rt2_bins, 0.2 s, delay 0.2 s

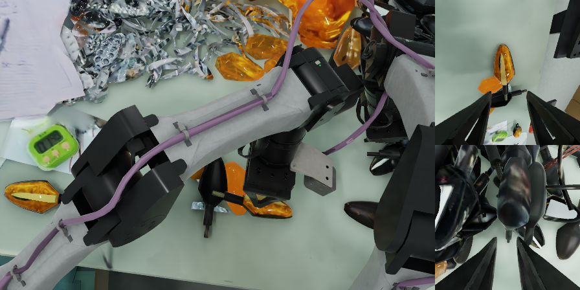R 382 -323 64, 5 -41 -91, -100 -8 -2, 30. L 236 -109 94, -28 2 -96, -96 5 28, 56. Camera 4 -3 839, 36 -4 -93, 13 -99 9

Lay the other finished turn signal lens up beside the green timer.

0 128 128 128 128 128 128 169 128 128 128 129 128 128 95
